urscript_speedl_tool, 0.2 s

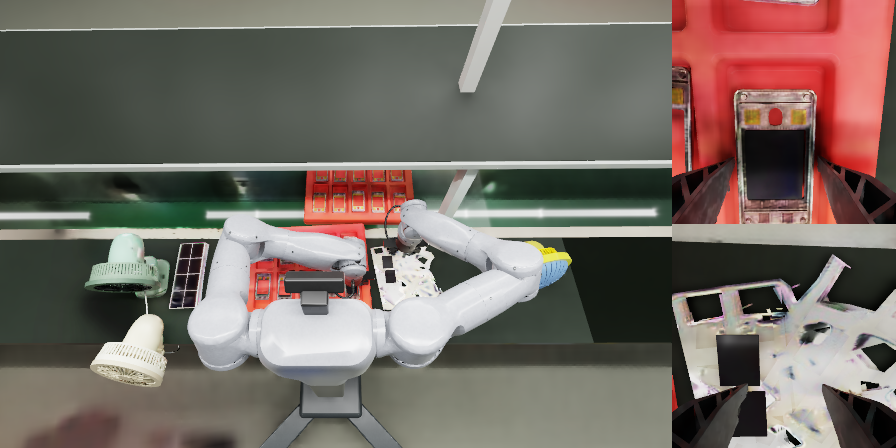R 208 1202 516, 0 100 0, 100 0 3, 46. L 38 1250 418, 0 100 1, 100 0 4, 53. Camera 1275, -1 88 47, 100 1 0

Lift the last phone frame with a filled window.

speedl(in_tool([0.000, 0.000, 0.000, 0.00, 0.00, 0.00]), a=5) # right
rq_move(117) # right
speedl(in_tool([0.002, 0.003, 0.001, 0.00, 0.00, 0.00]), a=5) # left
rq_move(93) # left
